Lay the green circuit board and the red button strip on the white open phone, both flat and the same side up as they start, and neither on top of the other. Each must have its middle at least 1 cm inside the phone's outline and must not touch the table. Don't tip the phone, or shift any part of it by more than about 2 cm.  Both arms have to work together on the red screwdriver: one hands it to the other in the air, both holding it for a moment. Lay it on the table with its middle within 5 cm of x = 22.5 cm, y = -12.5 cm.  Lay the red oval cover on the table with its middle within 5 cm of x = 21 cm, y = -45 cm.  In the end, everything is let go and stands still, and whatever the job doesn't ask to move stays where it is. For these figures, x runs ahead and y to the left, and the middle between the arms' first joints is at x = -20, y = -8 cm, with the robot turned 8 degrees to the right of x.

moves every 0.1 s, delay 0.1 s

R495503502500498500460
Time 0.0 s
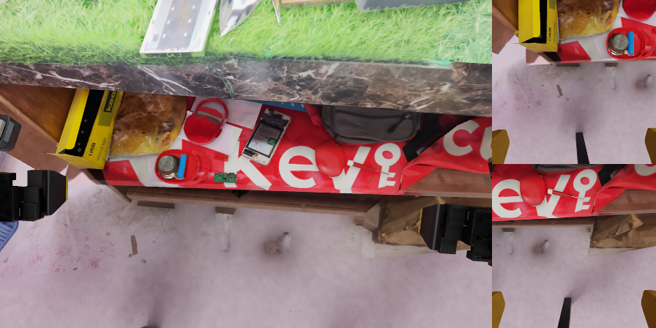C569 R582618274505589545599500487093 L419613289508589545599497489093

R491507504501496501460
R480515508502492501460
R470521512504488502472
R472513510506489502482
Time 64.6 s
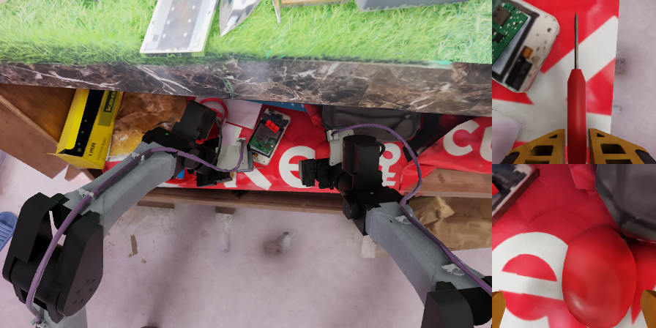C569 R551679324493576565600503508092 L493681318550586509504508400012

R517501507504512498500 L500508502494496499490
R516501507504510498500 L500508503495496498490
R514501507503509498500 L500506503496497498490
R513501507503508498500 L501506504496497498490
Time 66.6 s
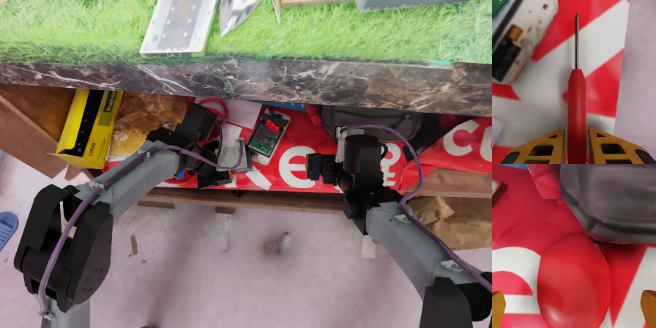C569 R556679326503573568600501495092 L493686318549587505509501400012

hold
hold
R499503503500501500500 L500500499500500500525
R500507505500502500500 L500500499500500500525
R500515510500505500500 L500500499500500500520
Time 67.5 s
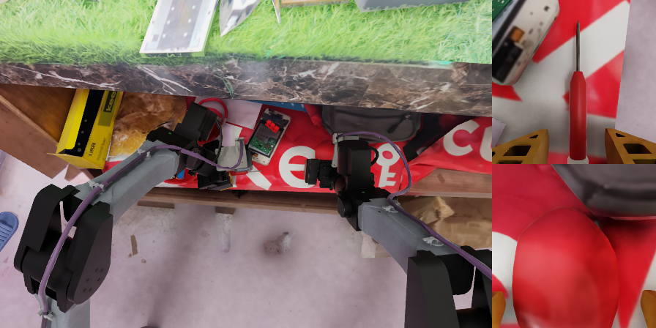C569 R558690326506577564600500490092 L493686318549587505509501400035

R498502513505503500500 L500489499
R498502508 L500476499
R498502504 L500463499
R497502502 L497452494500498499500
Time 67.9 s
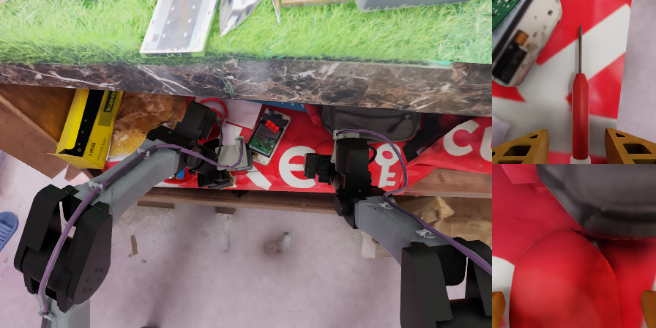C569 R558690330508573568599501488092 L493684319550587506509502400035

R497502502 L493445487499497499500
R497502502 L492452486499497499500
R497502502 L487458478500494498500
R497502501 L481467470500490498500
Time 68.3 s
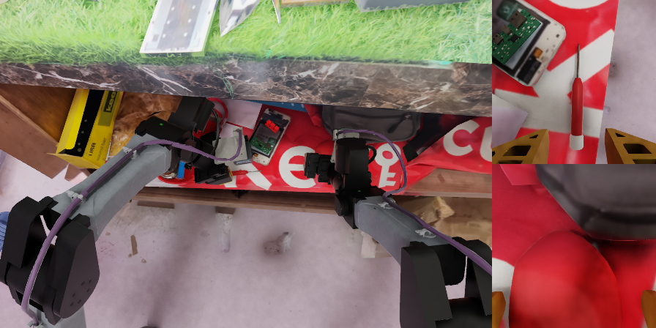C569 R558690330508573568599501487092 L493673318550586507511502401035

R498502500 L480476469499490499500
R498502499 L479479470501488498500
R499502499 L478482472503485497500
R499502499 L472487465502483497500
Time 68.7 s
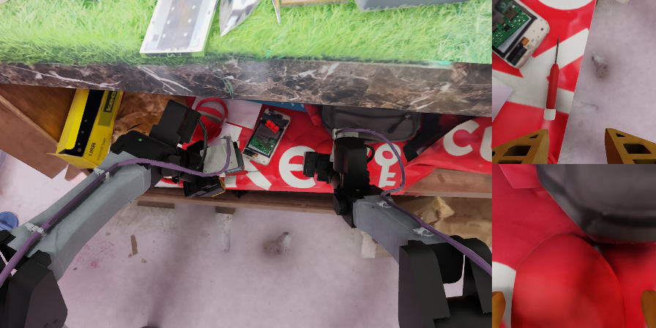C569 R557690331508573568599501487092 L487667308552585510520499402035

R499502498 L478486478504486498500
R500502498498499500473 L479482483506485498500
R500502498498499500473 L478484482505484498500
R500502498498499500485 L478489481504485500500
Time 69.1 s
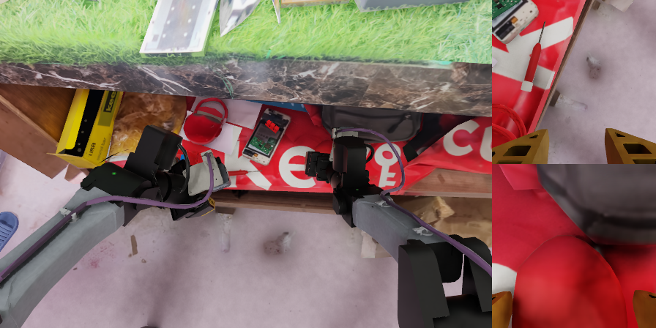C569 R557690331508573568599501487078 L481663297554583516532497405035

R500499497498499500492 L481488486504487500540
R500496497498499500492 L485489492504489501540
R500489497499499500492 L487495495503492502539
R500483497 L489497497503494502519
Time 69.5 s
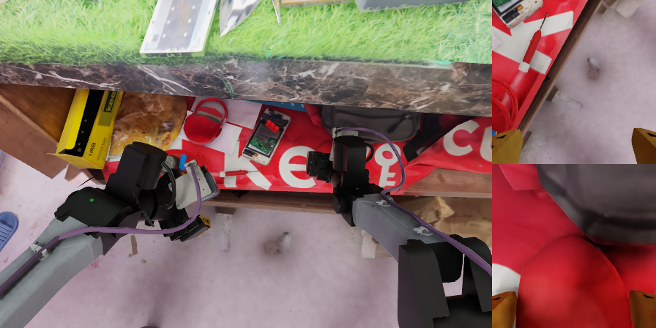C569 R557690331509573568599501487074 L477659292554581522541497409078

R500481497 L491500499503496503511
R500477497 L492501499503497503500
R500474497 L492499500503497503500
R500472498 L492499500503497503500
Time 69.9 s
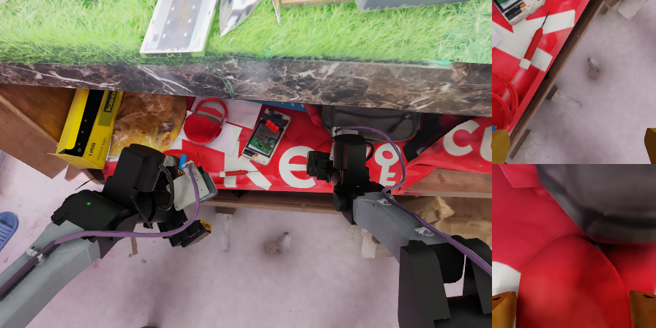C569 R557689330509575566599500487074 L477659292553582523543497410092

R499469500 L494499500503498502500
R499468503504499501490 L496499500503499502500
R499465505505499501490 L498500501
R499463507506499501490
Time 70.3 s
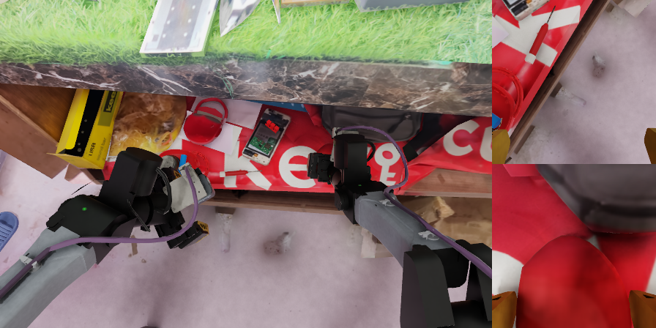C569 R558689328509578562599499487074 L475659291551582526545500411092

R499463507507499501490
R498464509509499501490
R498464510509499501490
R498465511510499501490
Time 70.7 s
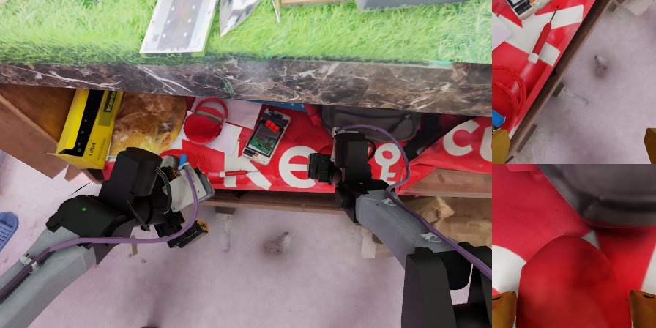C569 R558689327509579560599499487074 L475659292550582527545501411092

R498465511510499501490
R498464512510499501490
R498467511510499501490
R498476509507499501490
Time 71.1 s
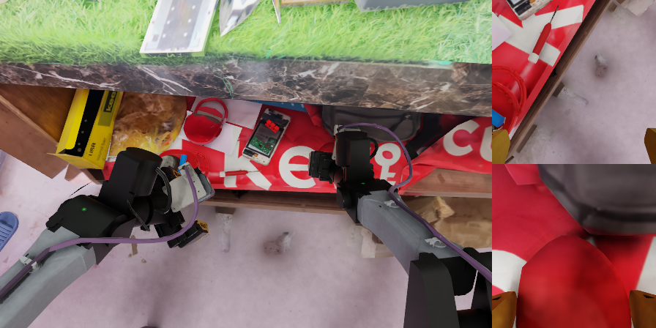C569 R558684328509577563599499487074 L475659292550582527545501411092

R499488506504499501490
R499497504
R500500502
hold
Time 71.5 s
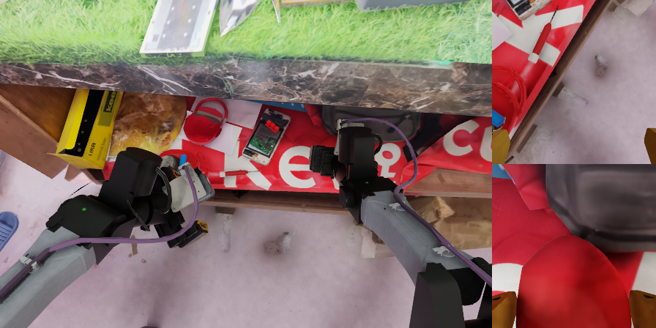C569 R557680330508575566599501487074 L475659292550582527545501411092

hold
hold
hold
R501502500
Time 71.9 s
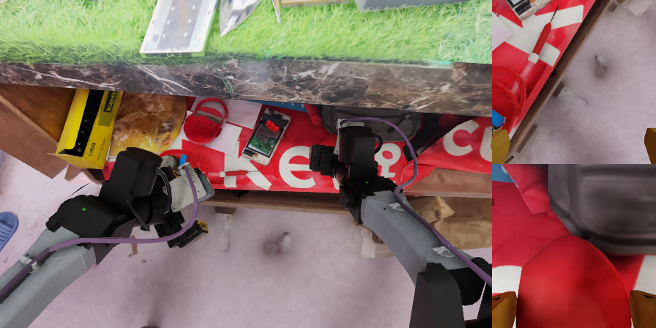C569 R557679330508574567599501488074 L475659292550582527545501411092

R501502499
R501502499
R501502499
R501503499
R503503498500502500490
R506503497500504500490
R515505495499509500490
R523507492499514500490
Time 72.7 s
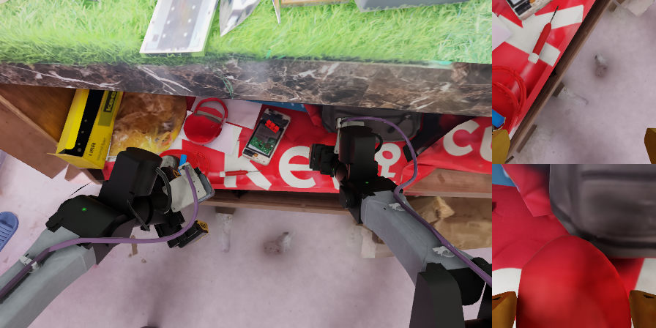C569 R557679331508573568599501488074 L475659292550582527545501411092

R535509489499521500490
R545511485498526500490
R550511484499530500490
R550510483499530499490
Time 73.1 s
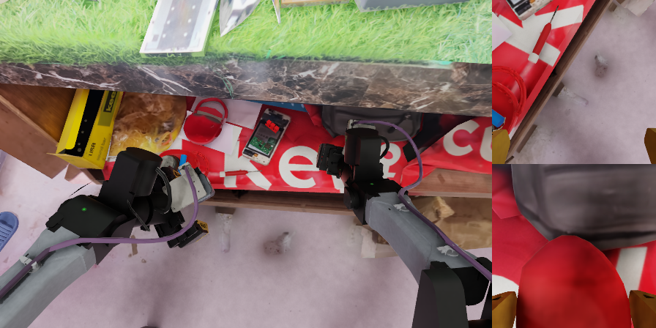C569 R565680329517573566596502473074 L475659292550582527545501411092

R540509484499525499490
R534511485498522499490
R530514485498519499490
R528517484497518499490
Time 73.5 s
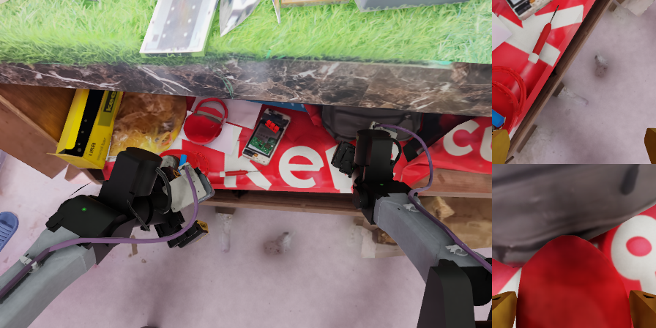C569 R575680327529572562589503455074 L475659292550582527545501411092

R523518485496514499490
R518521486496512499490
R514525486495510498490
R513527486495509498490
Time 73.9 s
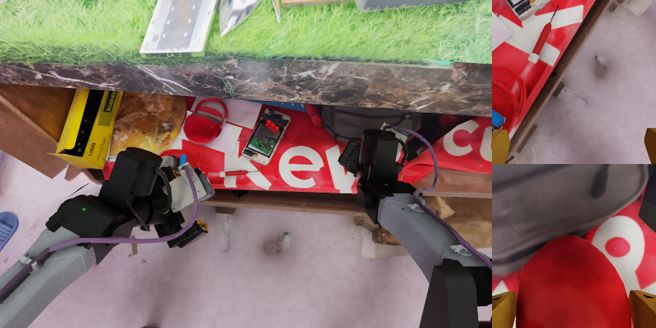C569 R579680326534572561585505447074 L475659292550582527545501411092

R513530486495508498490
R513528487495508498490
R512527488495507498490
R511526489495507498490
